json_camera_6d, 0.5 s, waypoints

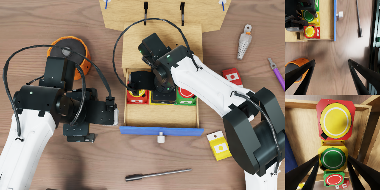R 54 -14 910, -8 24 97, 2 -97 24, 60. L -124 60 777, 33 20 92, -2 98 -21, 82. Camera 915, -2 -35 -94
{"right": {"position": [0.054, -0.014, 0.910], "rotation": [-0.997, -0.036, -0.073, 0.017, -0.971, 0.239], "gripper": 0.060}, "left": {"position": [-0.124, 0.060, 0.777], "rotation": [0.943, -0.052, -0.329, -0.018, 0.978, -0.208], "gripper": 0.082}}

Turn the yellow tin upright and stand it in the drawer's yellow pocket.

{"right": {"position": [0.049, -0.010, 0.910], "rotation": [-0.994, -0.049, -0.094, 0.023, -0.965, 0.261], "gripper": 0.082}, "left": {"position": [-0.124, 0.060, 0.778], "rotation": [0.943, -0.051, -0.328, -0.019, 0.978, -0.208], "gripper": 0.082}}
